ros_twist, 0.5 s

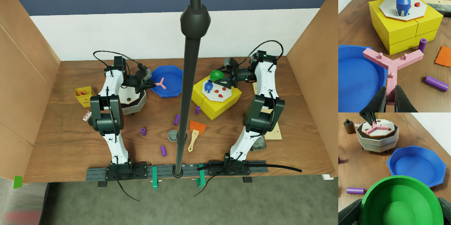R 379 -205 275, 25 86 -45, 96 -29 -1, 66. L 393 108 208, 13 -87 -47, -99 -14 -2, 8. Camera -189 46 992, 47 -1 -88, -4 -100 0

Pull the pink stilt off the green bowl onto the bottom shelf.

right_twist: {linear: {x: 0.016, y: -0.114, z: -0.050}, angular: {x: 0.01, y: 0.02, z: -0.27}}
right_gripper: {position: 0.048}
left_twist: {linear: {x: 0.013, y: 0.110, z: -0.022}, angular: {x: -0.01, y: 0.00, z: 0.26}}
left_gripper: {position: 0.000}
